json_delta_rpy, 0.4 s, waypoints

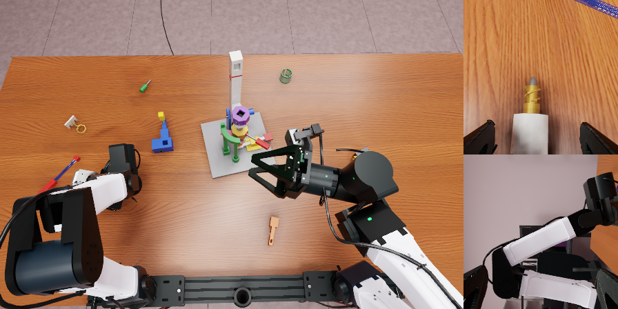R 225 -18 318, 24 97 0, -1 0 -100, 72. L 261 404 26, 9 70 -71, 99 -12 1, 59. Camera 58 35 795, 37 -1 -93, -2 -100 1

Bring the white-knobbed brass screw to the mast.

{"right": {"rotation": {"roll": 0.0, "pitch": -0.1, "yaw": 0.0}}, "left": {"position": {"x": -4.0, "y": 4.2, "z": -10.8}, "rotation": {"roll": 0.1, "pitch": 1.5, "yaw": -0.7}, "grip": 0.63}}
